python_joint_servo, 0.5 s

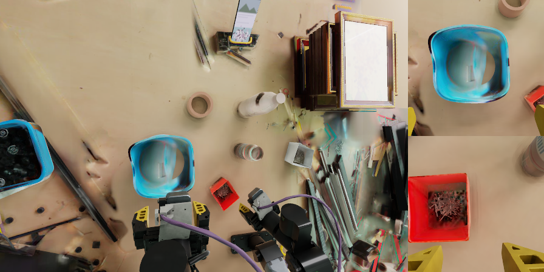R joints 11 57 44 -52 -12 -19, 213 -73 126, 35 29 -89, 56 -83 -5, 44. L joints 12 78 97 -82 6 10, 280 194 300, 46 -1 -89, 1 -100 2, 93. Camera 442 216 723, -1 -23 -97, -2 -97 23
right.servo_j([0.200, 1.001, 0.762, -0.915, -0.218, -0.339])
right.gripper.move(0.044)
left.servo_j([0.218, 1.358, 1.687, -1.433, 0.111, 0.181])
left.gripper.move(0.093)

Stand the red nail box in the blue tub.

right.servo_j([0.216, 1.021, 0.727, -0.859, -0.233, -0.309])
right.gripper.move(0.043)
